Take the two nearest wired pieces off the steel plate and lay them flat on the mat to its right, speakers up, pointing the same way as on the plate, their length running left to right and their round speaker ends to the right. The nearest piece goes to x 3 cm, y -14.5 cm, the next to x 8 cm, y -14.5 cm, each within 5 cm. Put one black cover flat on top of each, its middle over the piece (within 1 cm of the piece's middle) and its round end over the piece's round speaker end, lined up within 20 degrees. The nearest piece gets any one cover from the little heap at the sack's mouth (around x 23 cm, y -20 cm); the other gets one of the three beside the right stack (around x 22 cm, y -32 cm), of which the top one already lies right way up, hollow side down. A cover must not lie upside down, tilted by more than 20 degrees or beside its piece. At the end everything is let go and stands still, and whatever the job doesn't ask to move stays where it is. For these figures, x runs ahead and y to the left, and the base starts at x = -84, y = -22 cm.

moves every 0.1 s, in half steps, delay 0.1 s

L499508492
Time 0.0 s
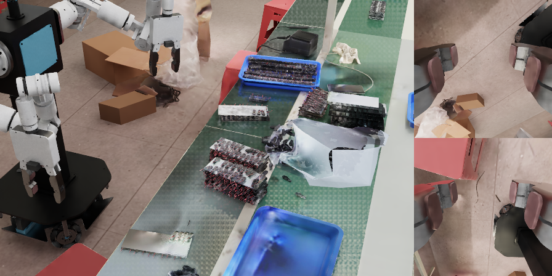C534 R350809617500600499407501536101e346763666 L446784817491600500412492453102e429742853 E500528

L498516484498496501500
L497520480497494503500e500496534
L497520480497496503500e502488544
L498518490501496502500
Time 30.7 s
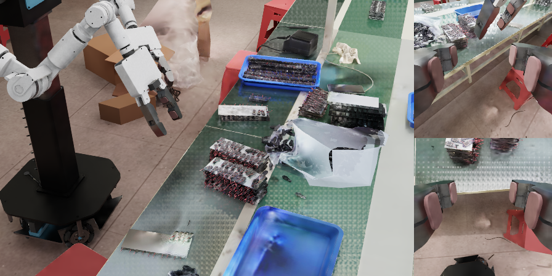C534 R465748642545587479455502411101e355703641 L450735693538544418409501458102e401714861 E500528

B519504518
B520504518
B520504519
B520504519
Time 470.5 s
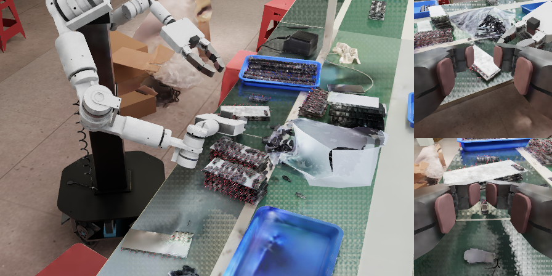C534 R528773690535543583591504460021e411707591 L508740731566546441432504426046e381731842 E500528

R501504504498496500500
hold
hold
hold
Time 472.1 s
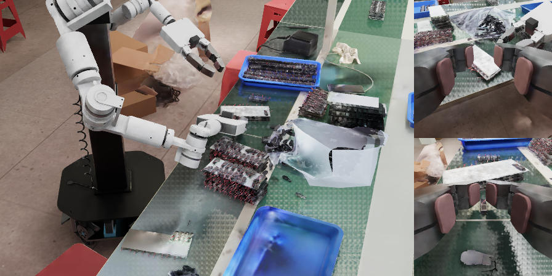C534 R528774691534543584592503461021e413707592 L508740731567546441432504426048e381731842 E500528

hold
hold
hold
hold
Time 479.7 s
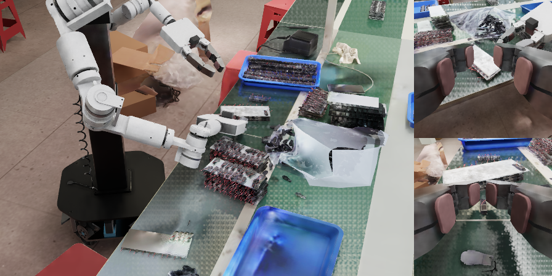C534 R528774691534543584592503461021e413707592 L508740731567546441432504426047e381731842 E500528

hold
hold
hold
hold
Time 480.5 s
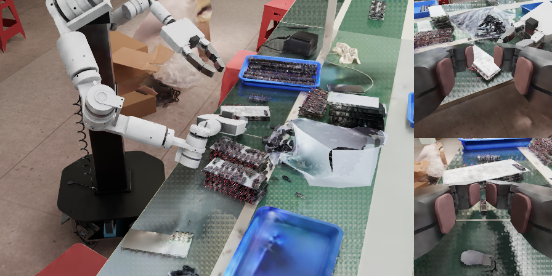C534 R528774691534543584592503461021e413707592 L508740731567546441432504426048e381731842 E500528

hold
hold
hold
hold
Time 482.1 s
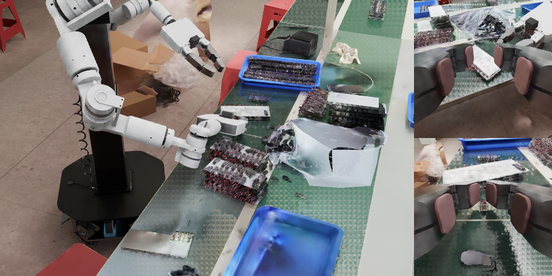C534 R528774691534543584592503461021e413707592 L508740731567546441432504426047e381731842 E500528

hold
hold
hold
hold
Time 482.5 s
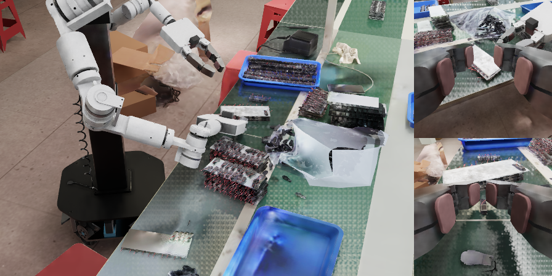C534 R528774691534543584592503461021e413707592 L508740731567546441432504426047e381731842 E500528

hold
hold
hold
hold
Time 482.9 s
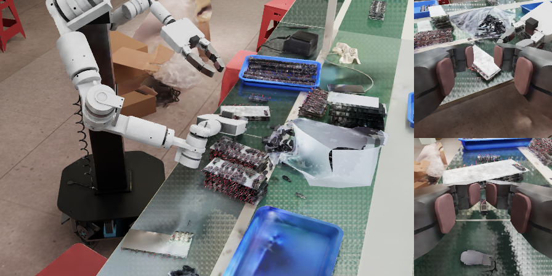C534 R528774691534543584592503461021e413707592 L508740731567546441432504426046e381731842 E500528

hold
hold
hold
hold
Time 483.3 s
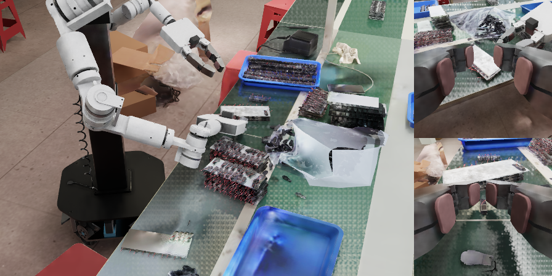C534 R528774691534543584592503461021e413707592 L508740731567546441432504426046e381731842 E500528

hold
hold
hold
hold
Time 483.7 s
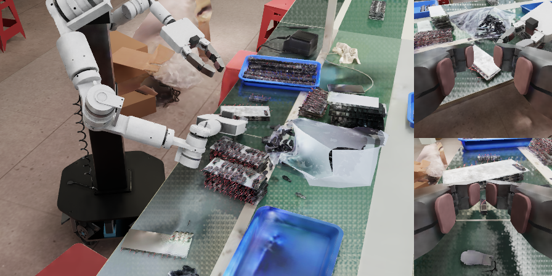C534 R528774691534543584592503461021e413707592 L508740731567546441432504426046e381731842 E500528

hold
hold
hold
hold
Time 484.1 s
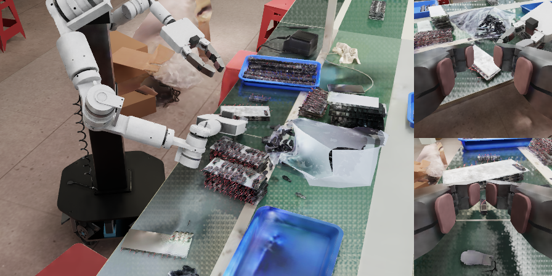C534 R528774691534543584592503461021e413707592 L508740731567546441432504426046e381731842 E500528

hold
hold
hold
hold
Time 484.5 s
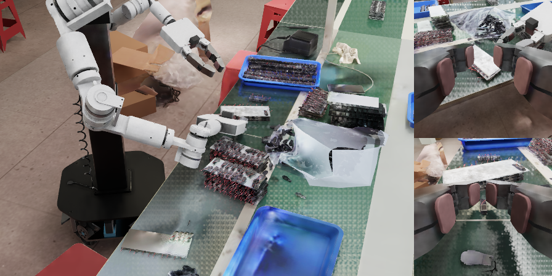C534 R528774691534543584592503461021e413707592 L508740731567546441432504426045e381731842 E500528

hold
hold
hold
hold
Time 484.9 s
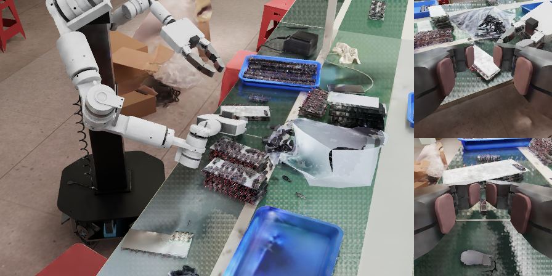C534 R528774691534543584592503461021e413707592 L508740731567546441432504426045e381731842 E500528

hold
hold
hold
hold
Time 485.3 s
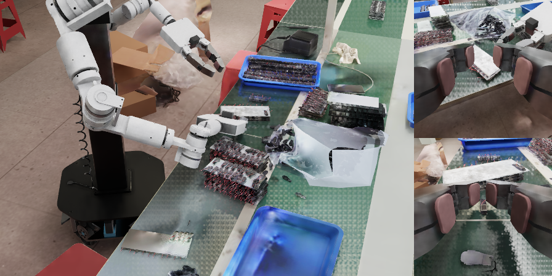C534 R528774691534543584592503461021e413707592 L508740731567546441432504426045e381731842 E500528

hold
hold
hold
hold
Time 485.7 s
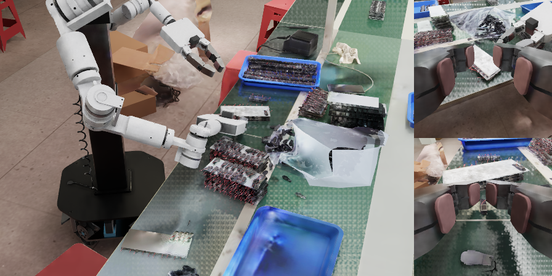C534 R528774691534543584592503461021e413707592 L508740731567546441432504426045e381731842 E500528

hold
hold
hold
hold
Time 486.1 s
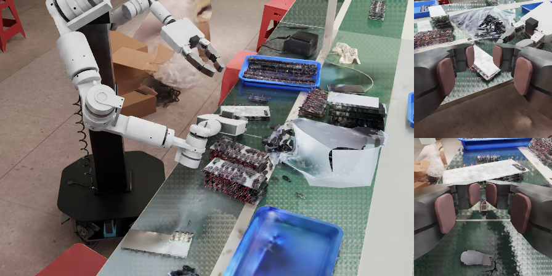C534 R528774691534543584592503461021e413707592 L508740731567546441432504426045e381731842 E500528

hold
hold
hold
hold
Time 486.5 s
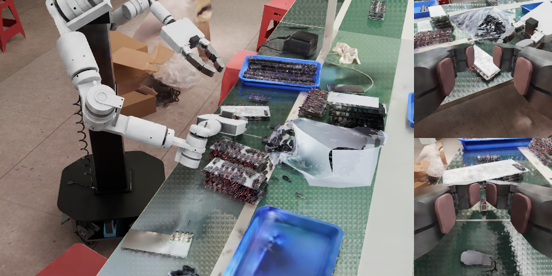C534 R528774691534543584592503461021e413707592 L508740731567546441432504426045e381731842 E500528

hold
hold
hold
hold
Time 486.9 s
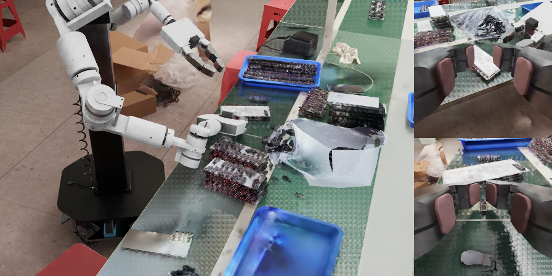C534 R528774691534543584592503461021e413707592 L508740731567546441432504426046e381731842 E500528

hold
hold
hold
hold
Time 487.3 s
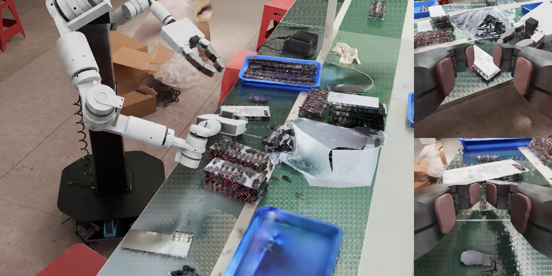C534 R528774691534543584592503461021e413707592 L508740731567546441432504426046e381731842 E500528

hold
hold
hold
hold
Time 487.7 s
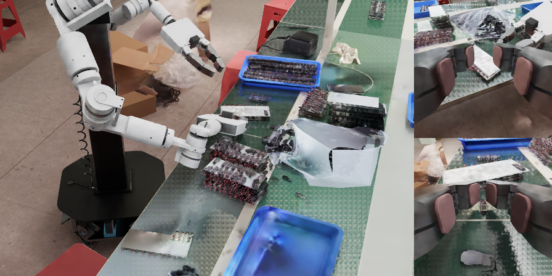C534 R528774691534543584592503461021e413707592 L508740731567546441432504426045e381731842 E500528

hold
hold
hold
hold
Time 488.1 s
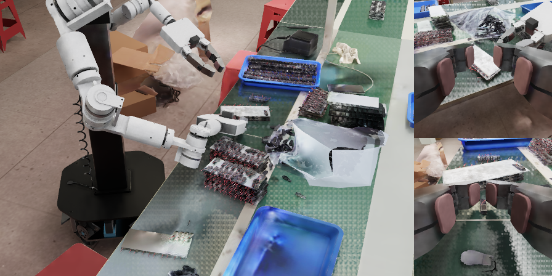C534 R528774691534543584592503461021e413707592 L508740731567546441432504426047e381731842 E500528

hold
hold
hold
hold
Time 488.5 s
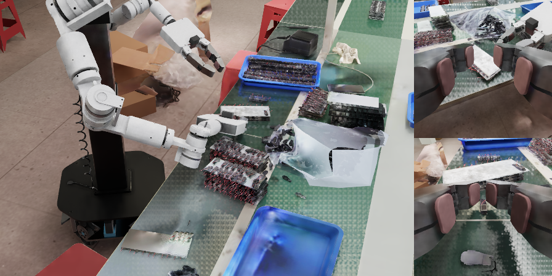C534 R528774691534543584592503461021e413707592 L508740731567546441432504426047e381731842 E500528

hold
hold
hold
hold
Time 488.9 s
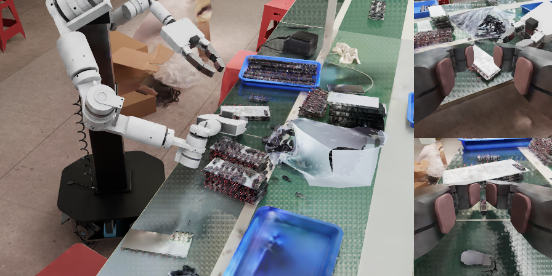C534 R528774691534543584592503461021e413707592 L508740731567546441432504426047e381731842 E500528

hold
hold
hold
hold
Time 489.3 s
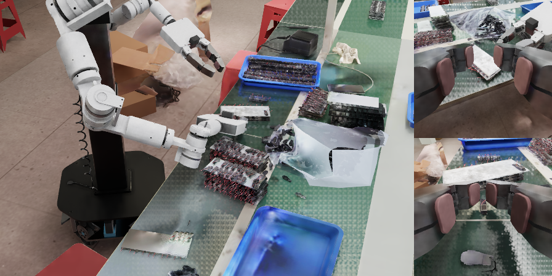C534 R528774691534543584592503461021e413707592 L508740731567546441432504426048e381731842 E500528

hold
hold
hold
hold
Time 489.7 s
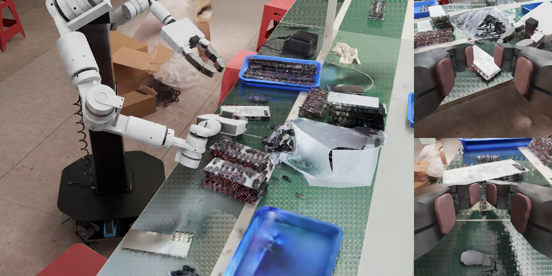C534 R528774691534543584592503461021e413707592 L508740731567546441432504426048e381731842 E500528

hold
hold
hold
hold
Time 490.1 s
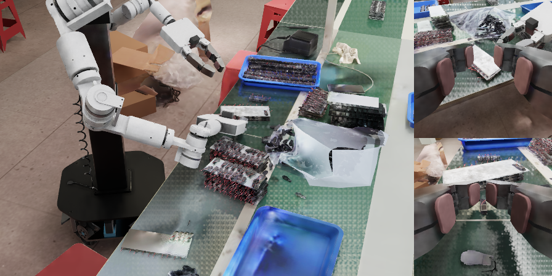C534 R528774691534543584592503461021e413707592 L508740731567546441432504426048e381731842 E500528

hold
hold
hold
hold
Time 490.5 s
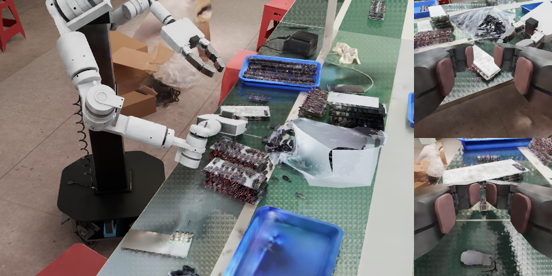C534 R528774691534543584592503461021e413707592 L508740731567546441432504426047e381731842 E500528

hold
hold
hold
hold
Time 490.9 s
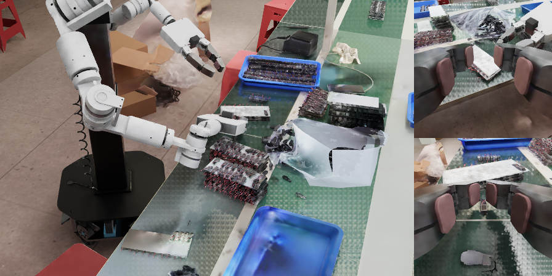C534 R528774691534543584592503461021e413707592 L508740731567546441432504426047e381731842 E500528

hold
hold
hold
hold
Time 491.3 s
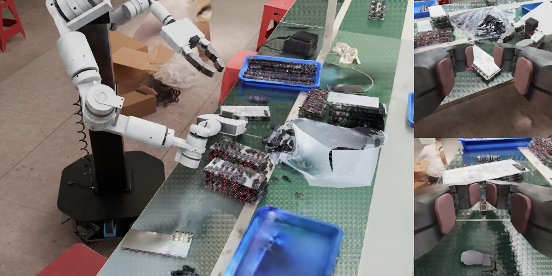C534 R528774691534543584592503461021e413707592 L508740731567546441432504426047e381731842 E500528

hold
hold
hold
hold
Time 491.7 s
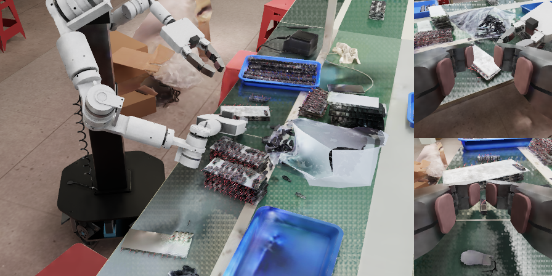C534 R528774691534543584592503461021e413707592 L508740731567546441432504426047e381731842 E500528

hold
hold
hold
hold
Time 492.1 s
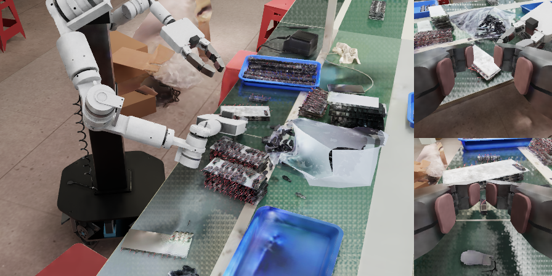C534 R528774691534543584592503461021e413707592 L508740731567546441432504426046e381731842 E500528

hold
hold
hold
hold
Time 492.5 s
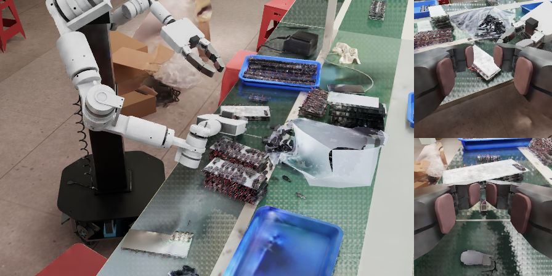C534 R528774691534543584592503461021e413707592 L508740731567546441432504426046e381731842 E500528

hold
hold
hold
hold
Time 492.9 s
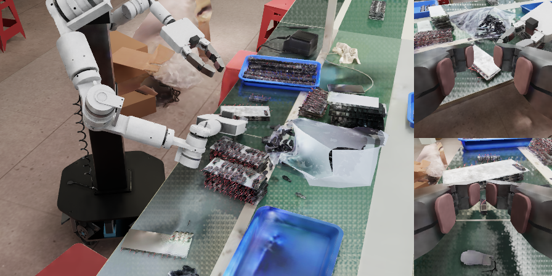C534 R528774691534543584592503461021e413707592 L508740731567546441432504426046e381731842 E500528

hold
hold
hold
hold
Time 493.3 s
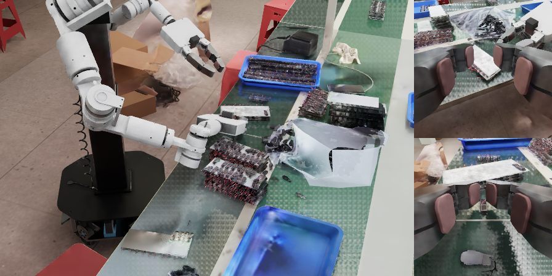C534 R528774691534543584592503461021e413707592 L508740731567546441432504426046e381731842 E500528

hold
hold
hold
hold
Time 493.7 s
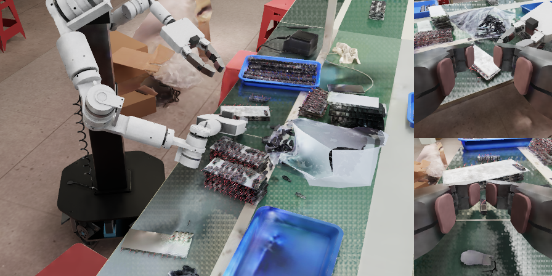C534 R528774691534543584592503461021e413707592 L508740731567546441432504426045e381731842 E500528

hold
hold
hold
hold
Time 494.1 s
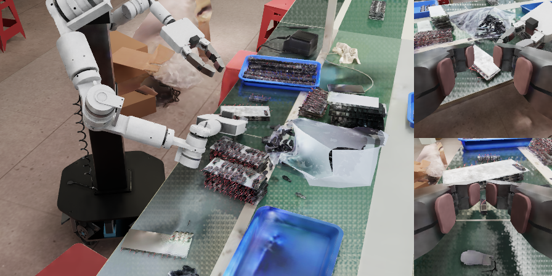C534 R528774691534543584592503461021e413707592 L508740731567546441432504426045e381731842 E500528

hold
hold
hold
hold
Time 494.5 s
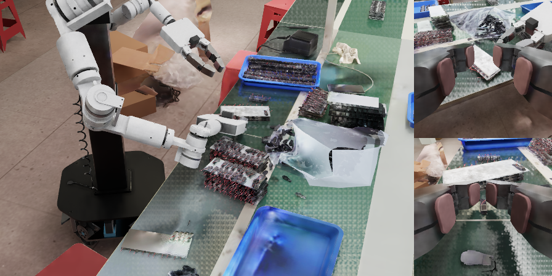C534 R528774691534543584592503461021e413707592 L508740731567546441432504426045e381731842 E500528

hold
hold
hold
hold
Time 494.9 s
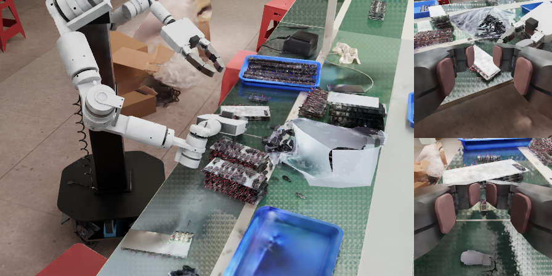C534 R528774691534543584592503461021e413707592 L508740731567546441432504426045e381731842 E500528

hold
hold
hold
hold
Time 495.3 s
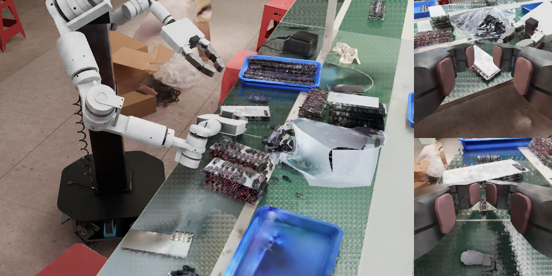C534 R528774691534543584592503461021e413707592 L508740731567546441432504426046e381731842 E500528

hold
hold
hold
hold
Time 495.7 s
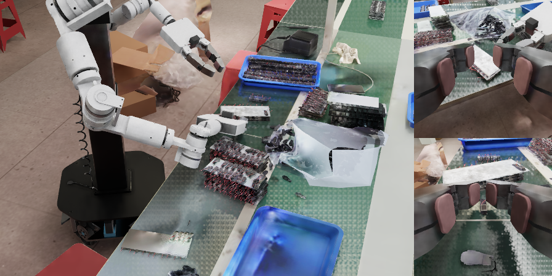C534 R528774691534543584592503461021e413707592 L508740731567546441432504426046e381731842 E500528

hold
hold
hold
hold
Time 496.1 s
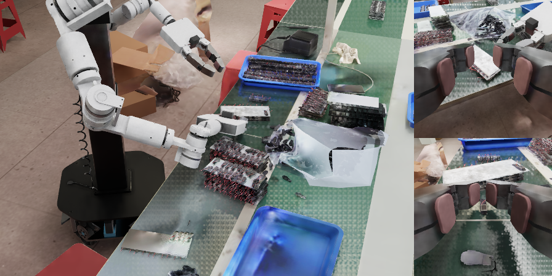C534 R528774691534543584592503461021e413707592 L508740731567546441432504426046e381731842 E500528

hold
hold
hold
hold
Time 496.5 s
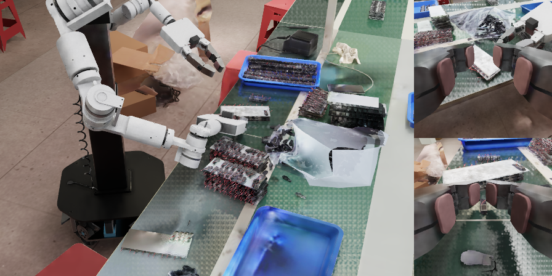C534 R528774691534543584592503461021e413707592 L508740731567546441432504426046e381731842 E500528

hold
hold
hold
hold
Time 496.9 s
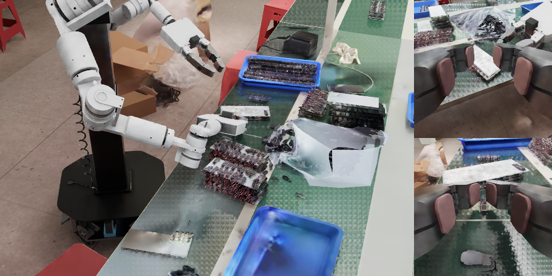C534 R528774691534543584592503461021e413707592 L508740731567546441432504426046e381731842 E500528

hold
hold
hold
hold
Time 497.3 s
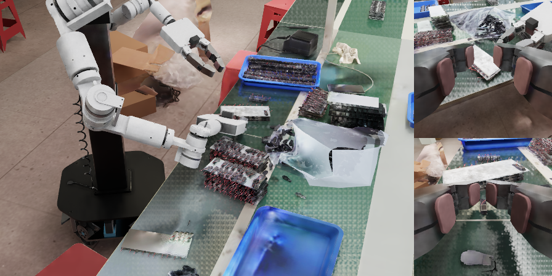C534 R528774691534543584592503461021e413707592 L508740731567546441432504426046e381731842 E500528

hold
hold
hold
hold
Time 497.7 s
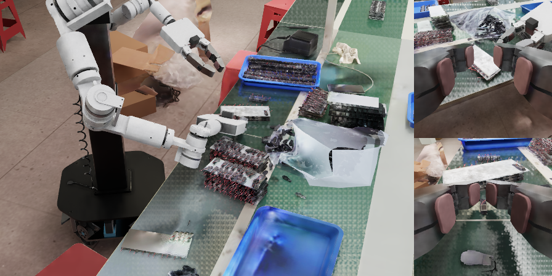C534 R528774691534543584592503461021e413707592 L508740731567546441432504426047e381731842 E500528

hold
hold
hold
hold
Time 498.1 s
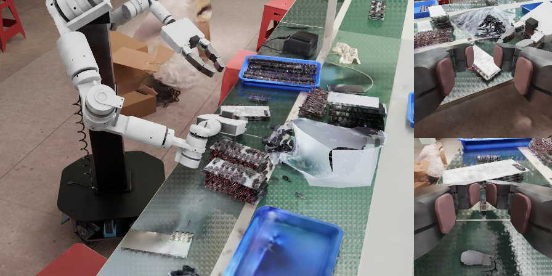C534 R528774691534543584592503461021e413707592 L508740731567546441432504426047e381731842 E500528

hold
hold
hold
hold
